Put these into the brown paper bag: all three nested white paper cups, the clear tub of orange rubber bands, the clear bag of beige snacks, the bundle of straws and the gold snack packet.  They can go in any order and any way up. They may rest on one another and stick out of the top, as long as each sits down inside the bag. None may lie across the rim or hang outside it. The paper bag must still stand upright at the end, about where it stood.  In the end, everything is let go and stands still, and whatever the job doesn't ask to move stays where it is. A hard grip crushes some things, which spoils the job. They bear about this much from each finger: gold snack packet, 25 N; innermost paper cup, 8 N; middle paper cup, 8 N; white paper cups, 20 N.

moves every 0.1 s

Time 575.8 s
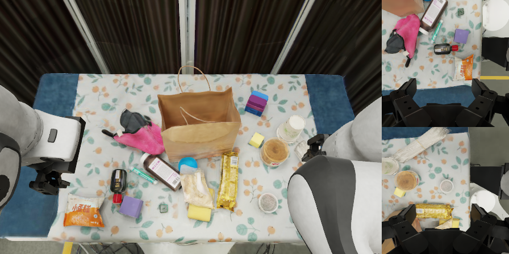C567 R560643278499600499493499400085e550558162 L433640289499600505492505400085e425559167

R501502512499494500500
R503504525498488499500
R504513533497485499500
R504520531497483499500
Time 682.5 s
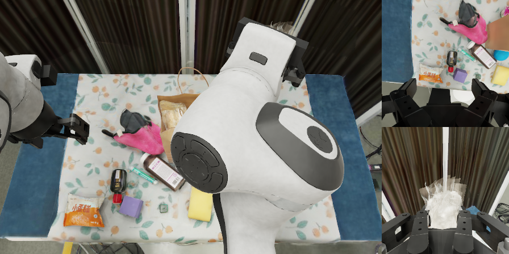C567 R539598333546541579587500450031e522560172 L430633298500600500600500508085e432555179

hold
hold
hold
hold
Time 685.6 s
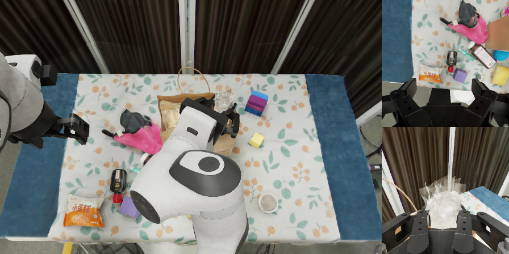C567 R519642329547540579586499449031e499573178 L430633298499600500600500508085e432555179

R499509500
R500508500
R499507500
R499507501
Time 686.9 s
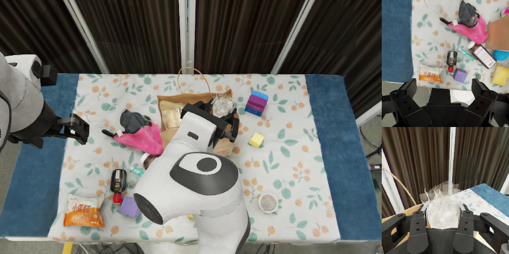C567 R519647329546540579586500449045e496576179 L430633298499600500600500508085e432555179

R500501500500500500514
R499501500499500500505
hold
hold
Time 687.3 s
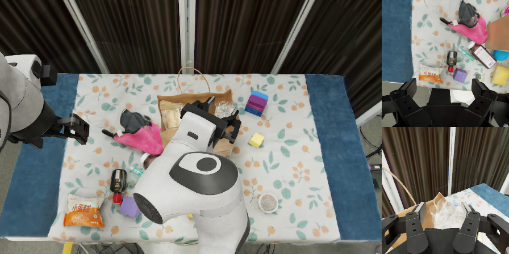C567 R519648329547540579586499449054e496575179 L430633298499600500600500508085e432555179

hold
hold
hold
hold
hold
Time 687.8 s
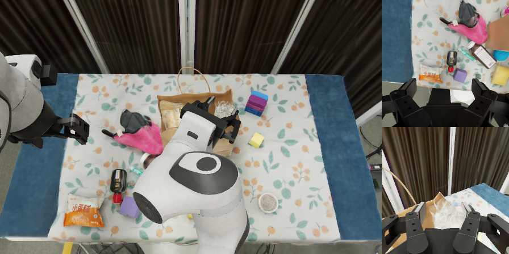C567 R519648329547541579586499449054e498574179 L430633298499600500600500508085e432555179

R501482499499500501530
R501463498498500501530
R502461494491500505528
R502473491485500509519
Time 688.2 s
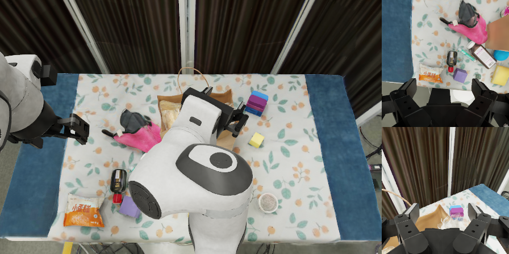C567 R519636328544549575586500449080e511564177 L430633298499600500600500508085e432555179

R503480490482500510510
R502478490483500509500
R500479489484500509500
R501481489484500510500
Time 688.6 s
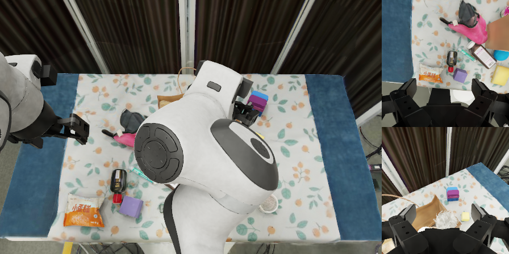C567 R521628323536572560586500449085e532555178 L430633298499600500600500508085e432555179

R503483493487500508500
R501487495490499506500
R499493498495500503500
R500497500
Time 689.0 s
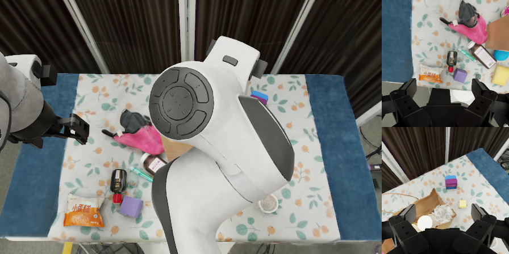C567 R521624321530581550586499449085e538554178 L430633298499600500600500508085e432555179

hold
hold
R500498501
R500498501
hold
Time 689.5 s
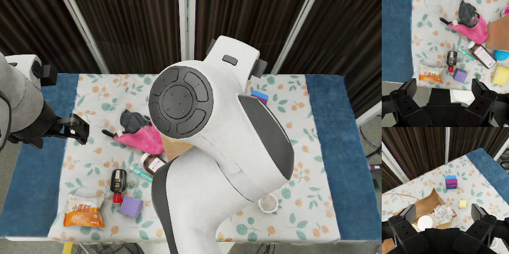C567 R521624322530581550586500449085e538554179 L430633298499600500600500508085e432555179

hold
hold
hold
hold
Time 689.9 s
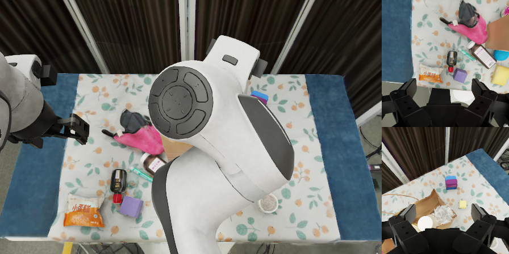C567 R521624322530581550586500449085e538554179 L430633298499600500600500508085e432555179

hold
hold
hold
hold
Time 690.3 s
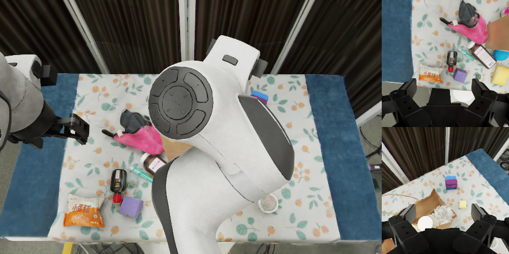C567 R521624322530581550586500449085e538554179 L430633298499600500600500508085e432555179

hold
hold
hold
hold
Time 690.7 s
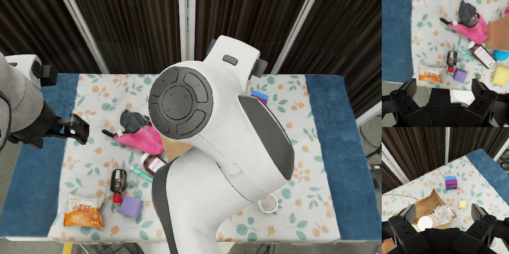C567 R521624322530581550586500449085e538554179 L430633298499600500600500508085e432555179

done
